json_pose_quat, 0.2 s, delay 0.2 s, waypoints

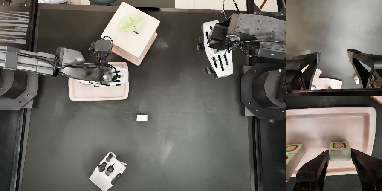R -20 -108 32, -13 0 -99, -7 100 1, 36. L -71 196 153, 0 0 -100, 97 26 0, 52. Camera 130 13 766, -14 0 -99, -3 100 1
{"right": {"position": [-0.020, -0.108, 0.032], "rotation": [0.067, 0.033, -0.997, -0.001], "gripper": 0.036}, "left": {"position": [-0.071, 0.196, 0.153], "rotation": [0.002, -0.608, -0.794, 0.002], "gripper": 0.052}}

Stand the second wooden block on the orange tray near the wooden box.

{"right": {"position": [-0.020, -0.108, 0.034], "rotation": [0.069, 0.033, -0.997, -0.001], "gripper": 0.053}, "left": {"position": [-0.072, 0.196, 0.154], "rotation": [0.003, -0.605, -0.796, 0.000], "gripper": 0.053}}
